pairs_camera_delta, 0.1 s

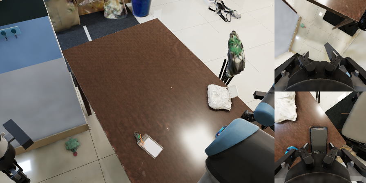R 546 160 1040, 0 62 79, 98 16 -13, 76. L -355 239 657, -2 63 78, 77 50 -39, 85. Camera 967, 0 -61 -79

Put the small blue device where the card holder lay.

R: position x=+0 y=-8 z=-10 rotation rx=+0.1 ry=+0.0 rz=+0.0 grip=-1
